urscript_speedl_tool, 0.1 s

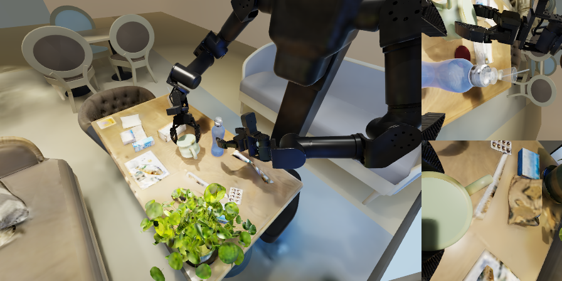R -116 643 643, 13 85 -51, -97 21 10, 101. L 69 570 640, -53 39 75, 82 0 58, 105. Camera 752, 0 69 72, 100 0 0

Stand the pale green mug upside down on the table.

speedl(in_tool([-0.054, 0.029, 0.053, -0.36, -0.20, -0.31]), a=5) # right
rq_move(85) # right
speedl(in_tool([0.000, 0.000, 0.000, 0.00, 0.00, 0.00]), a=5) # left
rq_move(0) # left
